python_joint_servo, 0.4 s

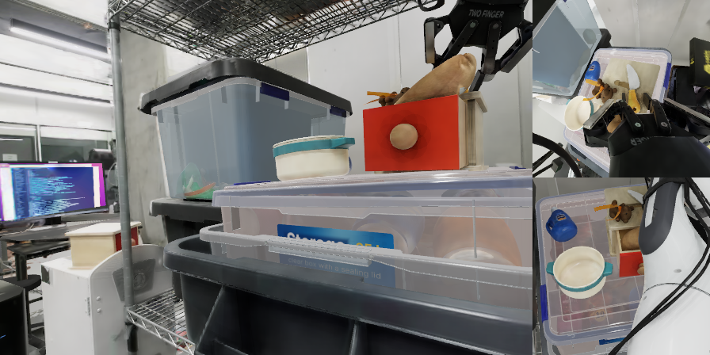R joints -10 39 -18 -57 49 106 129, 801 -165 383, 44 42 -79, 37 -89 -27, 40. Camera 273 -235 269, 75 66 -2, 66 -75 -5
arm.servo_j([-0.181, 0.685, -0.323, -0.996, 0.847, 1.855, 2.258])
arm.gripper.move(0.040)

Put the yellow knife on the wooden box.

arm.servo_j([-0.177, 0.683, -0.327, -0.998, 0.847, 1.867, 2.260])
